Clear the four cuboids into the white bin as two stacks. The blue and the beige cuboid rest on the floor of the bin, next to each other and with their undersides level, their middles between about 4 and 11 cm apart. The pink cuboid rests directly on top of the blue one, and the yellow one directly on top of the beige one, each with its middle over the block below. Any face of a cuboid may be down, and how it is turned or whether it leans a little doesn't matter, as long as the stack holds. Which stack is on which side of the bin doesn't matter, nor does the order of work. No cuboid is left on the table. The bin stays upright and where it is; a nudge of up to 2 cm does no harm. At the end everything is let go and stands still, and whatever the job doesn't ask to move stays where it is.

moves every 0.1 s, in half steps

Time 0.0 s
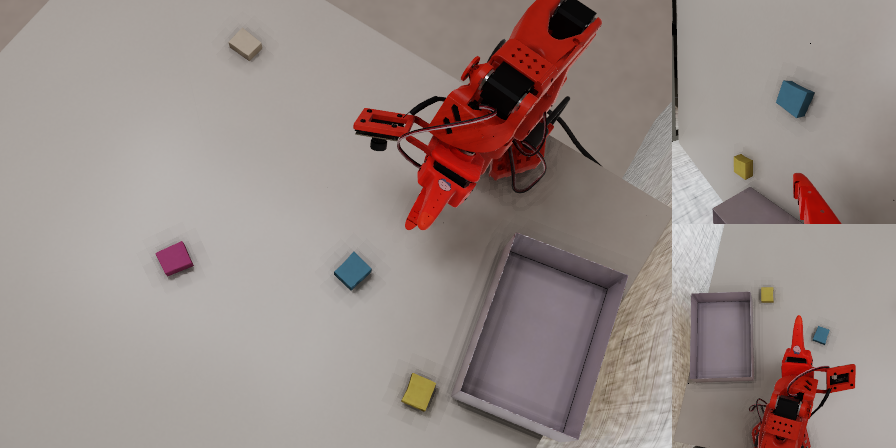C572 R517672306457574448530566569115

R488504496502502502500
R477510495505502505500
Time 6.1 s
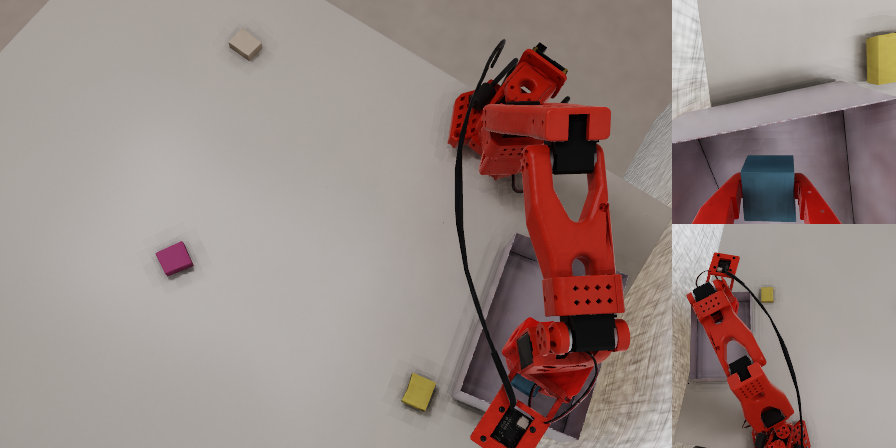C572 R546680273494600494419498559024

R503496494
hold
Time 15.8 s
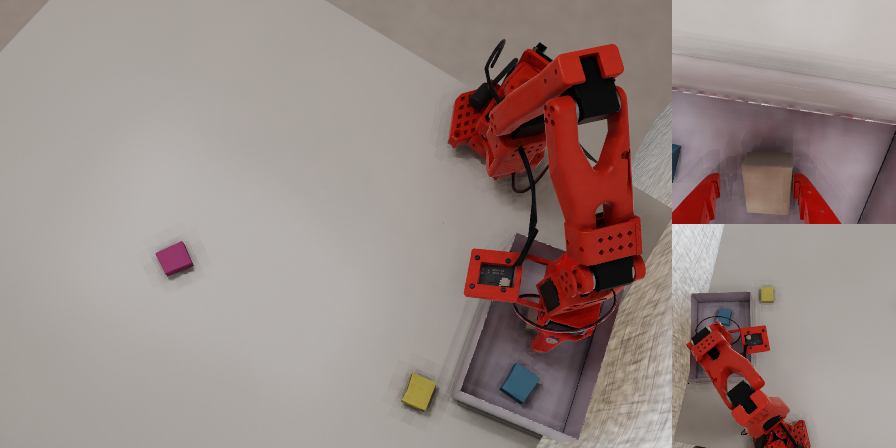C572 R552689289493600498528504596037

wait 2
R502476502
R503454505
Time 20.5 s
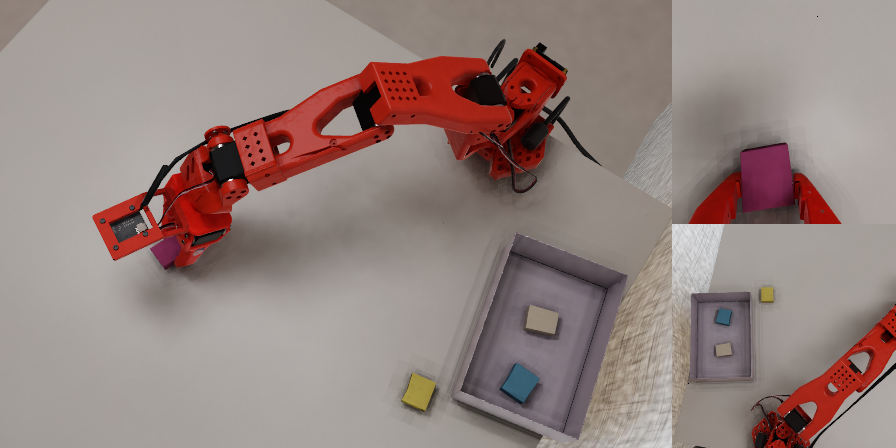C572 R458689306453586482456495590026

R508484499
R514468500500498500490
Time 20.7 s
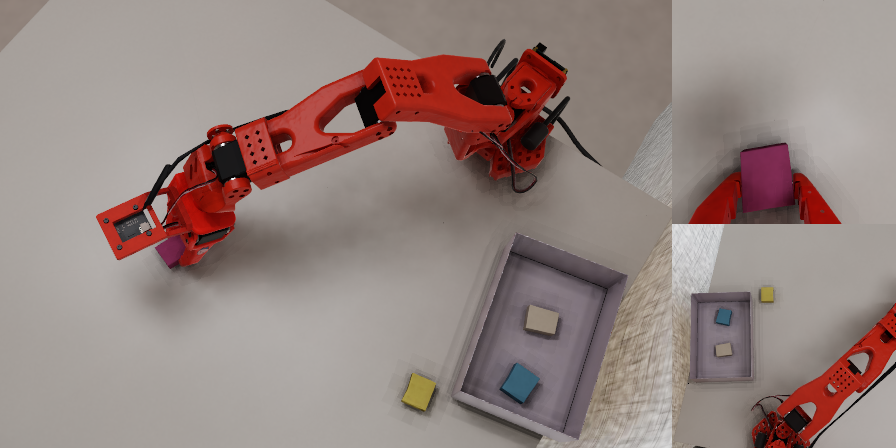C572 R460688307454587482456495589026

R544462490502488500490
R565454481503478505490
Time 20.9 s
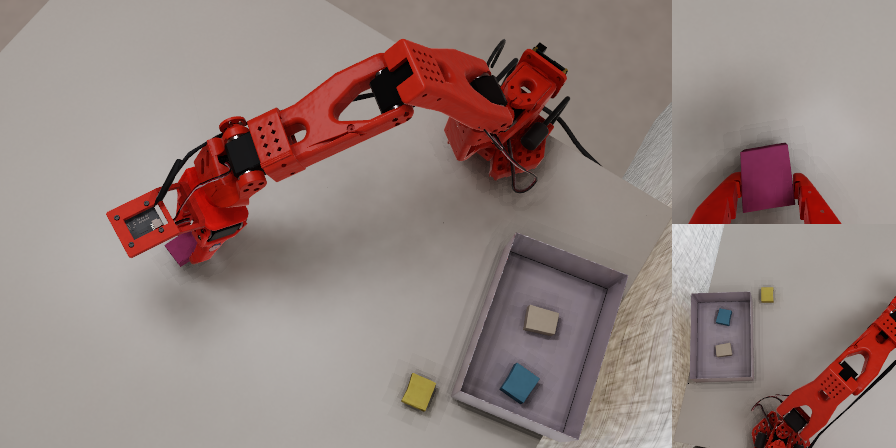C572 R465683305454587480451494587026

R591470471508468503490
R604480467508462503490
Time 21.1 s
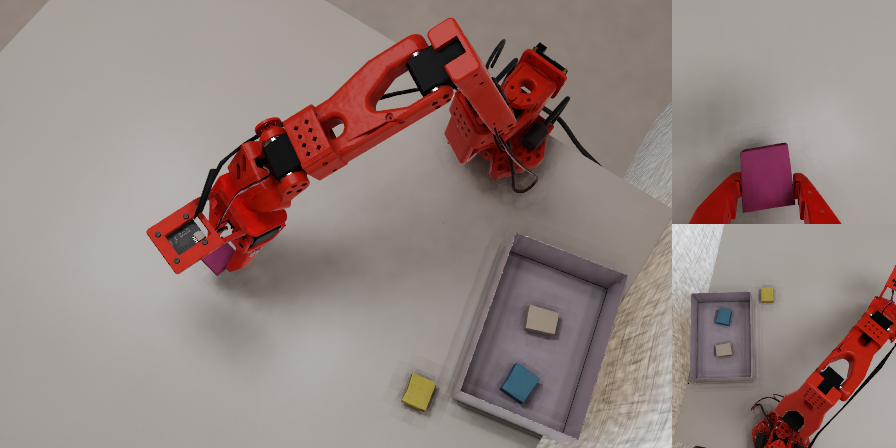C572 R475680302456587477441491580026

R606484465508456503490
R602486468508454503490
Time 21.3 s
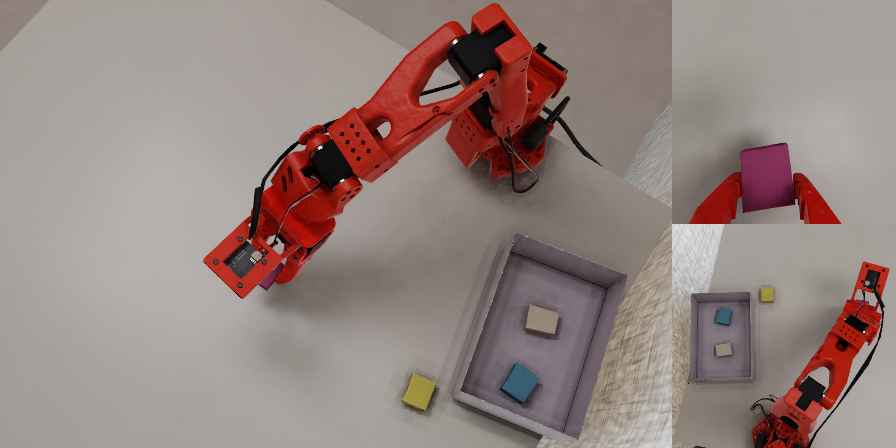C572 R486678298459587472428488569026

R598484468507452505490
R596482465505450507490
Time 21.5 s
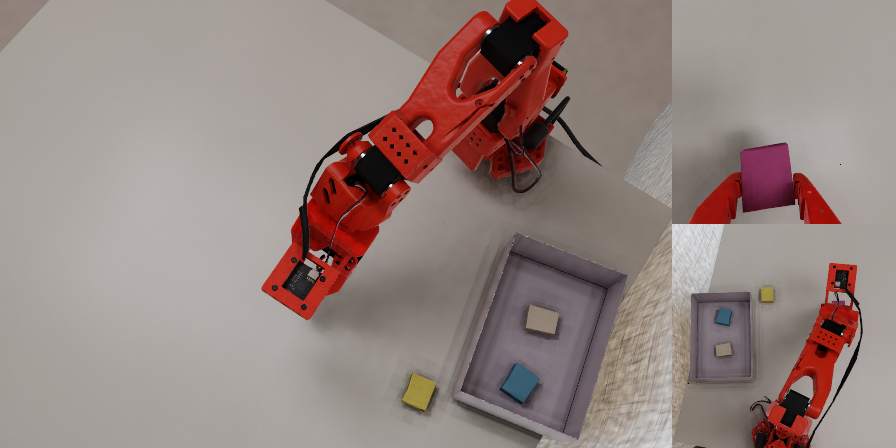C572 R497676294463587467417485554026

R598484466503450505490
R599486470506450503490
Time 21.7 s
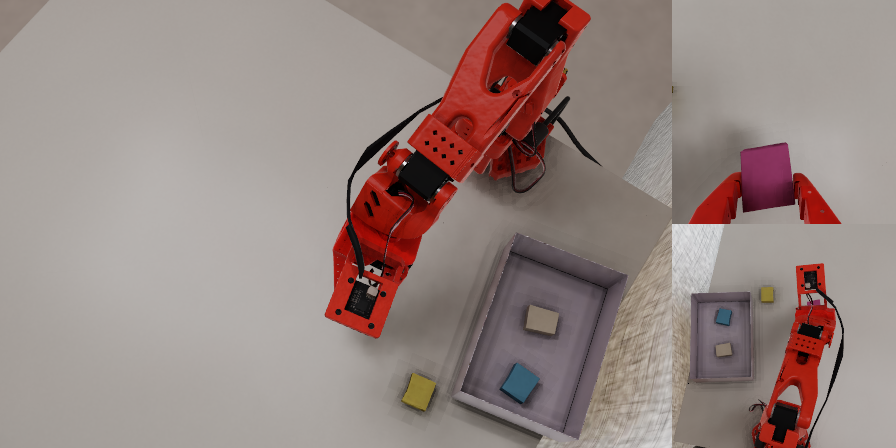C572 R507675290468586461409483537026

R597484470504450503490
R598482468502450500490
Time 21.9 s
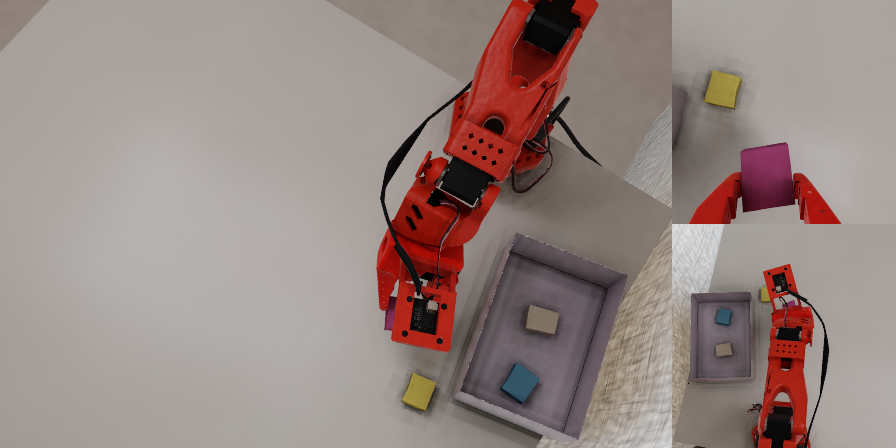C572 R518673287475587457403482518026

R602482466502454498490
R602482464501454496490
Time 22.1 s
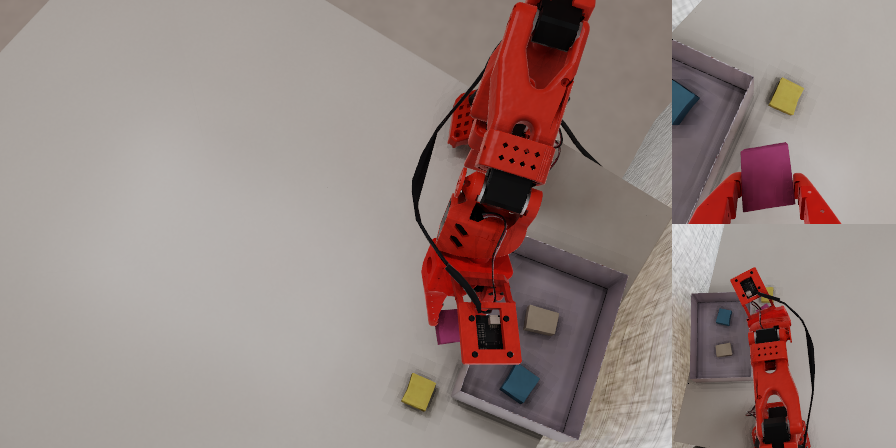C572 R529672284484588455402482499026

R605488461499458496490
R611502461499460494490
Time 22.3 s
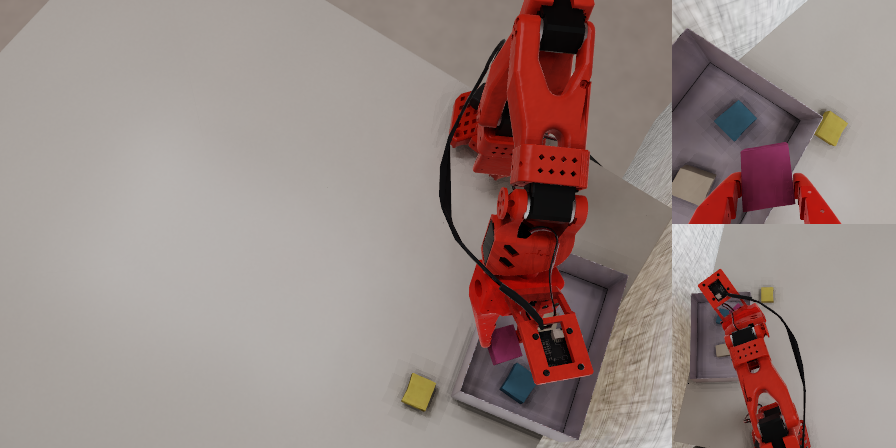C572 R541671280493588453403484483026

R561522472501478496490
R509530477
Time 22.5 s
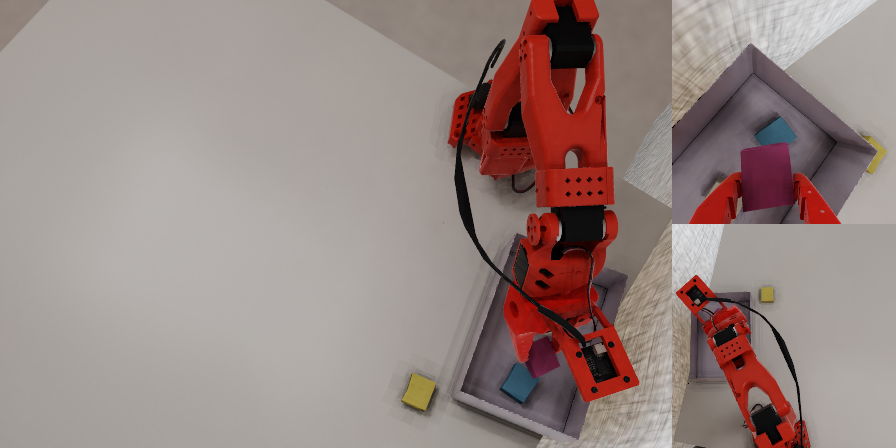C572 R547674277498588453404485476026

R494518487
R497502495
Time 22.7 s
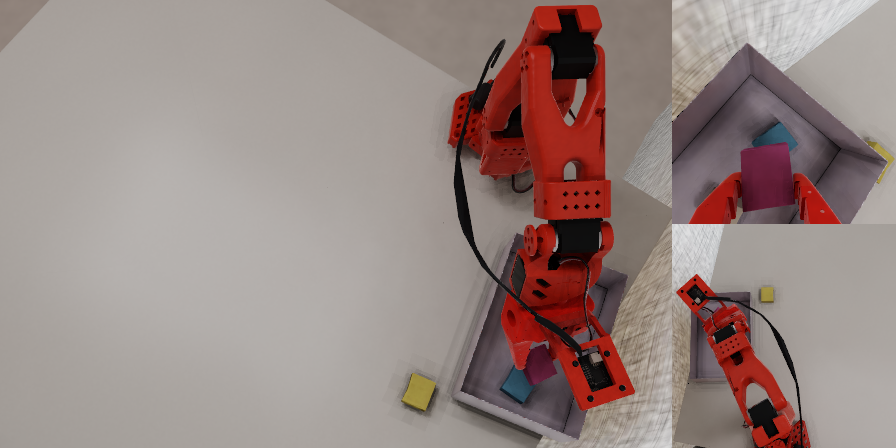C572 R547676276498589454404485476026

R496496497
R497496495
R496498497
R496496497
R496498497
R496500497
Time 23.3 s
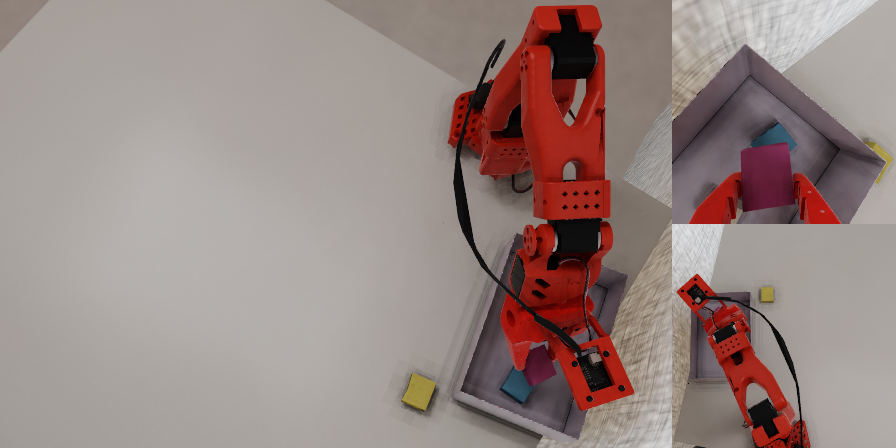C572 R546676276498588453404485476026

hold
hold
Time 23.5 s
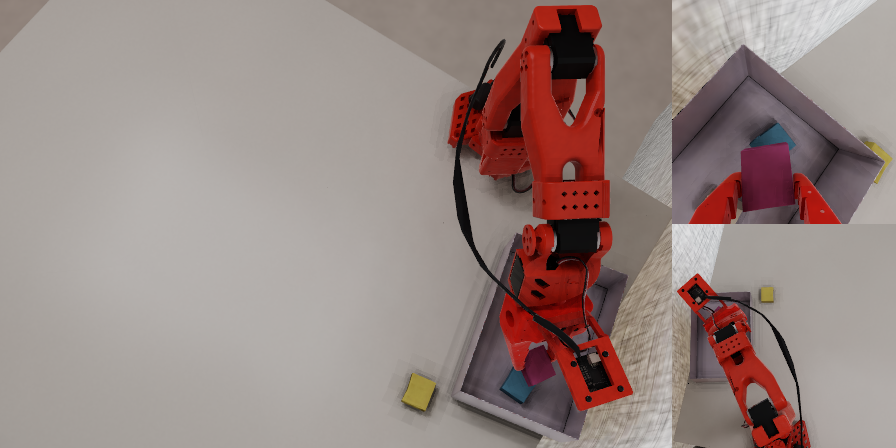C572 R546676276497588453404485476026

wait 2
R497518495500502500490
R494536489
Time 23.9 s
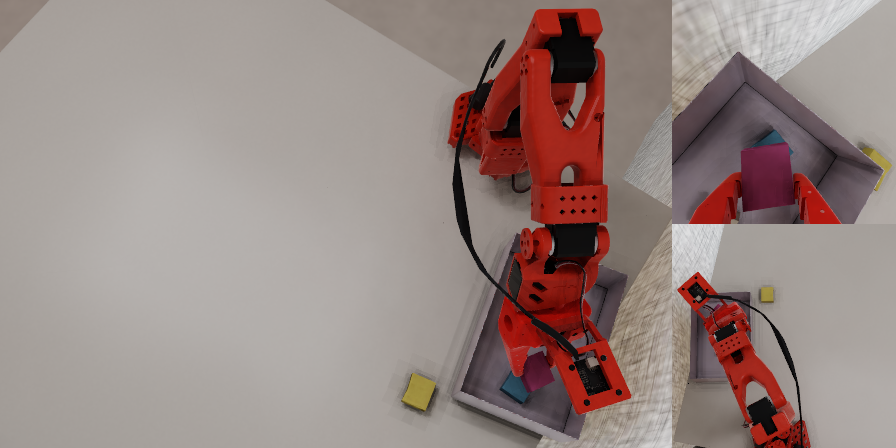C572 R546678275497587451404484477026

R495540493
R499534496
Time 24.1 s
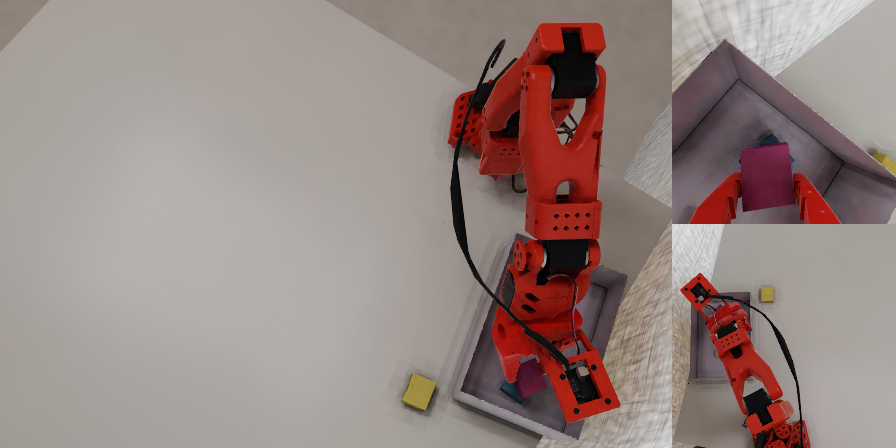C572 R545681274497587452404484478026

R498524498
R500518500
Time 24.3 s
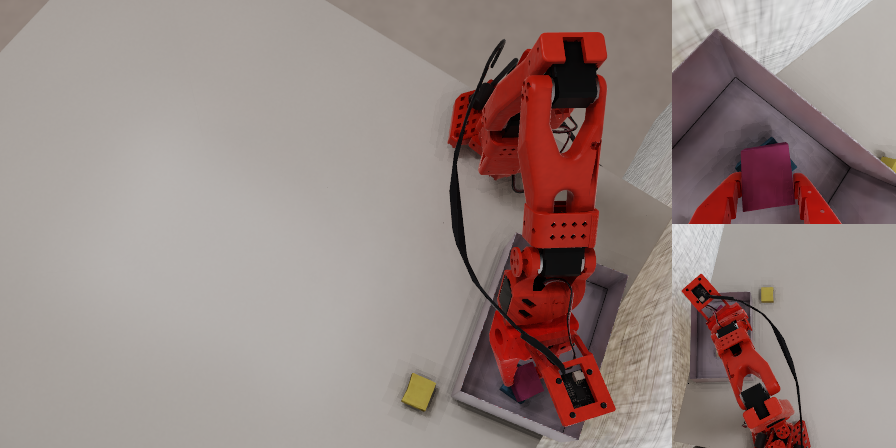C572 R545684273497588452404485478026

R500510500500502500515
R498504502502502500515
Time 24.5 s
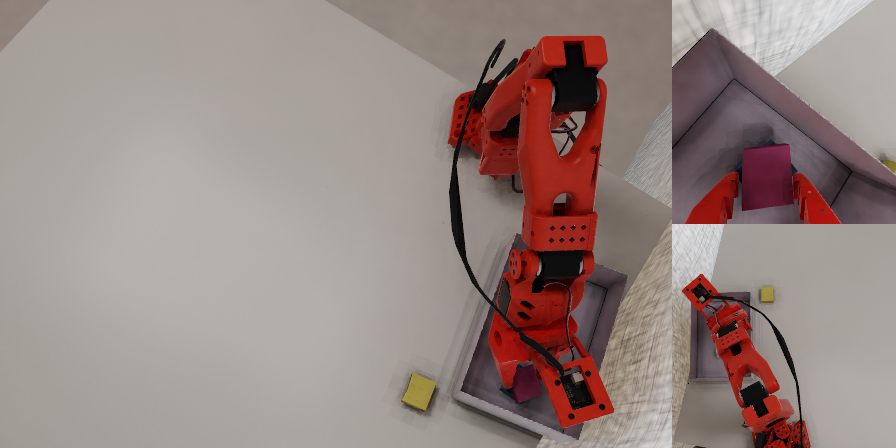C572 R545684273497587451404485478032

R498504502502502500512
hold
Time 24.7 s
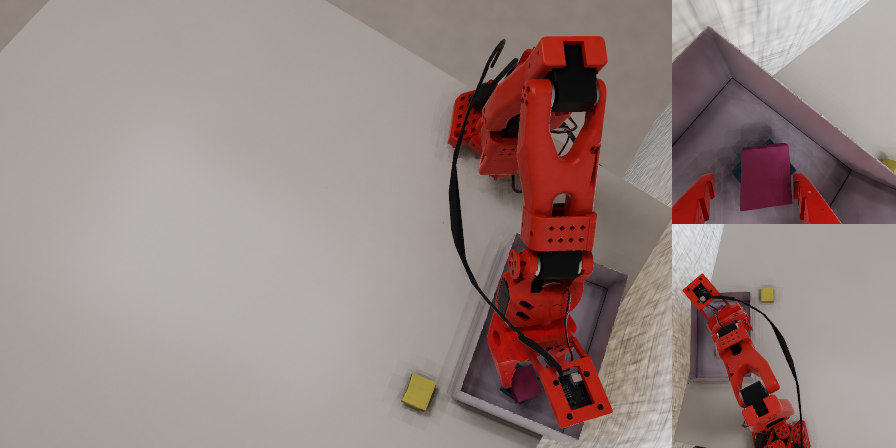C572 R545684273497587452404485478039

R499504504
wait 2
R499486506502502498500
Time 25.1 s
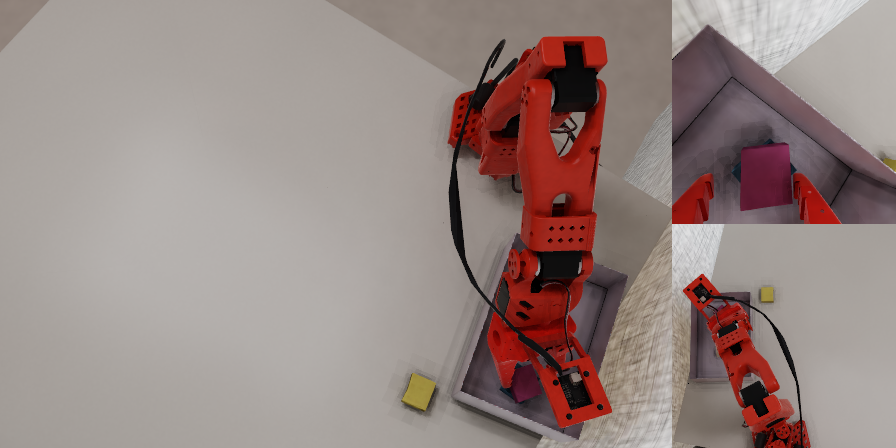C572 R545684273497588452404485478040

R499468510502506498500
R496456512508528487500
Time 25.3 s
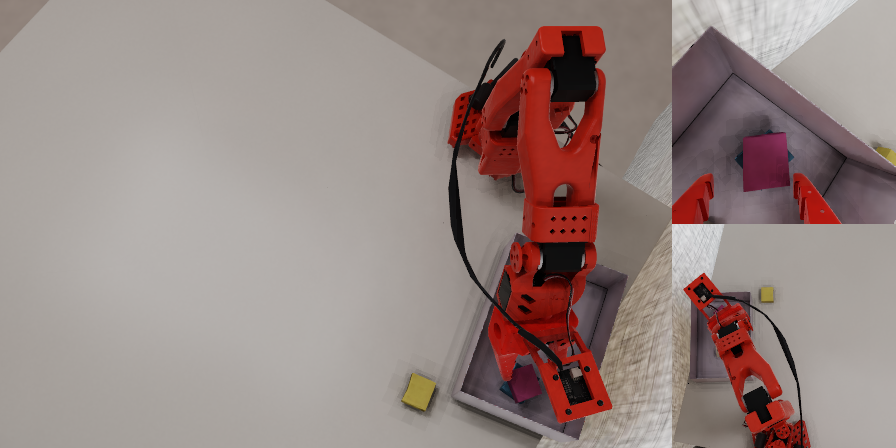C572 R545681275496589455402488484040

R492452513511550477500
R480454501510564475500
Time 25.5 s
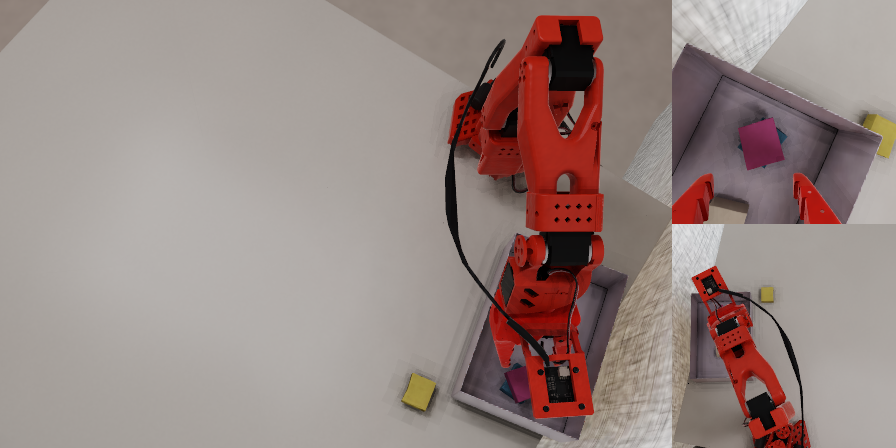C572 R543676276495592460400497506040

R468462497512574475500
R462474495511576477505
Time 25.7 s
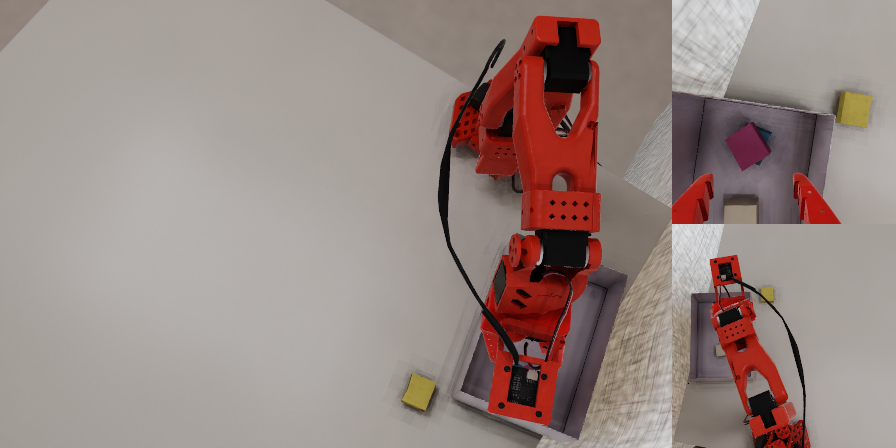C572 R540672276493594466406505534040

R462484495511576479505
R462488495513578480505
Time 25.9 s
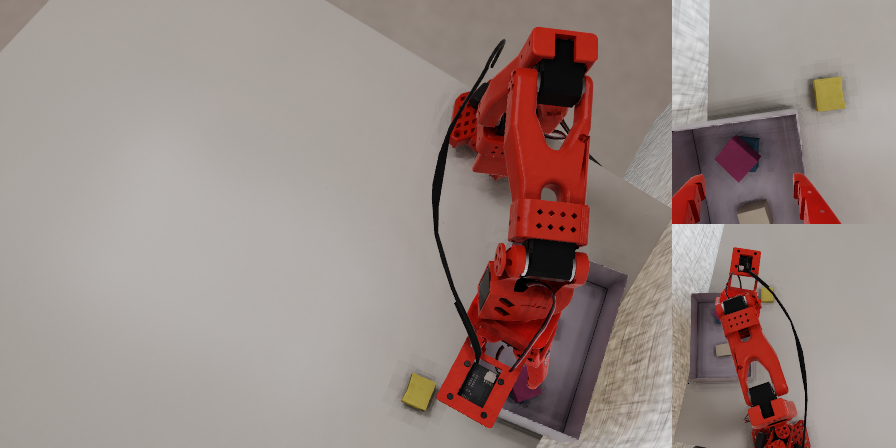C572 R535671275491596473421510561044

R460490494513578482500
R461496492511578483500
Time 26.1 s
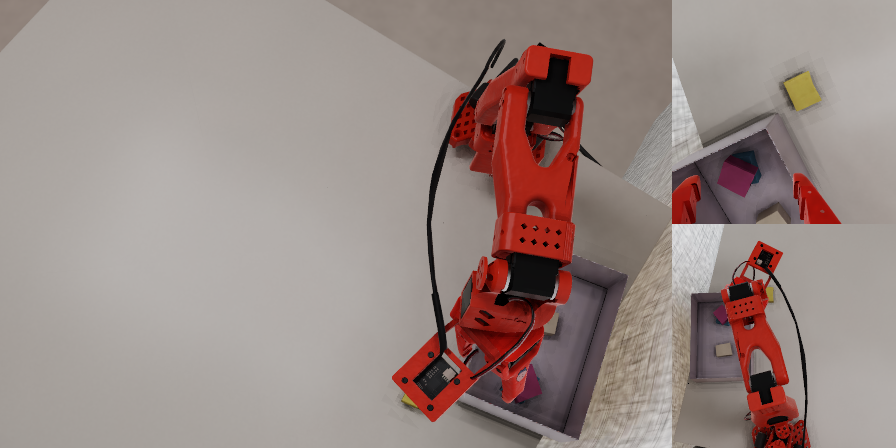C572 R531671274491598480444512582046

R461500492510578485500
R464514495512580486500
